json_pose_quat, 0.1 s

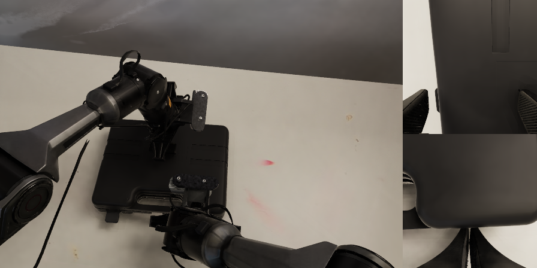R 279 -5 25, 40 -3 -92, -1 -100 2, 0. L 456 70 80, 26 -13 -96, -96 1 -26, 77. Camera 13 -43 736, 56 7 -82, 12 -99 0
{"right": {"position": [0.279, -0.005, 0.025], "rotation": [0.013, 0.979, -0.004, 0.203], "gripper": 0.000}, "left": {"position": [0.456, 0.070, 0.080], "rotation": [0.048, -0.690, 0.709, -0.139], "gripper": 0.077}}

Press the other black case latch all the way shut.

{"right": {"position": [0.260, 0.038, 0.049], "rotation": [0.001, 0.979, 0.029, 0.204]}, "left": {"position": [0.445, 0.072, 0.052], "rotation": [0.035, -0.691, 0.714, -0.106], "gripper": 0.076}}
